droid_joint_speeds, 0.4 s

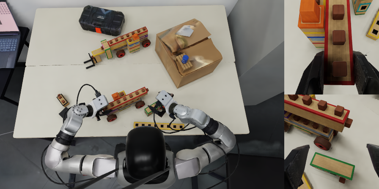R joints -44 -68 24 -37 87 52 -12, 286 -53 147, 53 64 -56, 77 -63 0, 78. L joints -17 81 0 -24 -47 42 -53, 261 163 125, 30 -64 -70, -91 -42 0, 31. Camera 14 3 1034, 32 0 -95, -2 -100 -1

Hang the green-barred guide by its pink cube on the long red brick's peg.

[0.00, 0.00, 0.00, 0.00, 0.00, 0.00, 0.00, 0.04, 0.04, -0.04, -0.03, 0.04, 0.05, -0.07, 0.00, 1.00]
